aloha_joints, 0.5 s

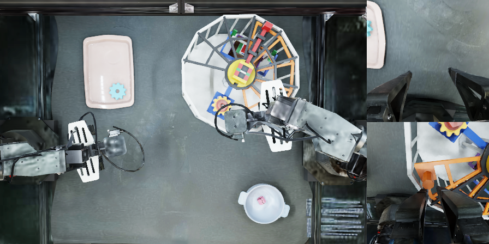R joints -24 -12 23 1 80 -31, 109 -211 192, -2 -3 -100, 99 14 -2, 11. L joints 4 -19 49 1 54 -10, 21 238 94, 2 -10 -99, -97 -23 0, 60. Camera 113 0 897, -3 -1 -100, 0 -100 1
[0.071, -0.325, 0.854, 0.019, 0.934, -0.181, 0.97, -0.423, -0.208, 0.399, 0.015, 1.396, -0.544, 0.18]

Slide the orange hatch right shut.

[0.071, -0.325, 0.854, 0.019, 0.934, -0.181, 0.97, -0.293, -0.005, 0.184, 0.014, 1.390, -0.045, 0.18]
